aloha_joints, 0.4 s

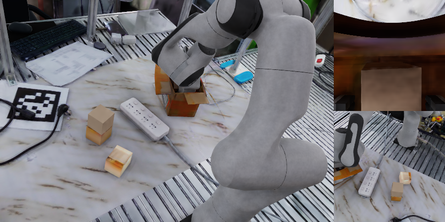R joints -26 38 8 -123 50 187 87, 543 -263 70, 38 -16 -91, -83 37 -41, 78. Camera -90 470 815, 47 -54 -69, -56 -79 24
[-0.459, 0.660, 0.139, -2.144, 0.872, 3.270, 1.516, 1.00]

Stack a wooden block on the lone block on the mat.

[-0.454, 0.665, 0.130, -2.138, 0.872, 3.270, 1.527, 0.98]
